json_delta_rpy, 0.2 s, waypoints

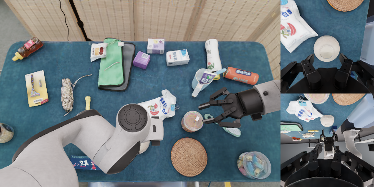R 388 -250 251, -15 90 -42, -99 -13 7, 38. L 337 -17 98, 1 0 -100, -100 1 -1, 72. Camera 233 -33 834, 37 0 -93, -1 -100 0

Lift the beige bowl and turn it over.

{"right": {"position": {"x": 0.5, "y": -0.4, "z": -1.0}, "rotation": {"roll": 0.1, "pitch": 0.1, "yaw": 0.1}}, "left": {"position": {"x": -0.1, "y": 0.3, "z": -17.2}, "rotation": {"roll": 0.3, "pitch": -0.2, "yaw": 0.1}}}
